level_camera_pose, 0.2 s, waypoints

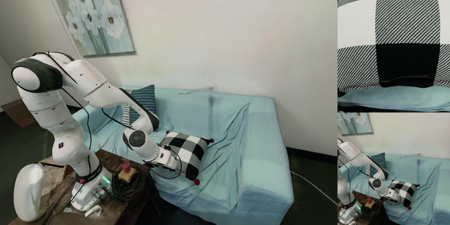R -128 675 496, 14 94 31, 90 1 -43, 83. Camera 884, -8 53 84, 99 15 0
R468669374514594531590501457083

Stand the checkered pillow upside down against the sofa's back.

R468686369514595529590500457084
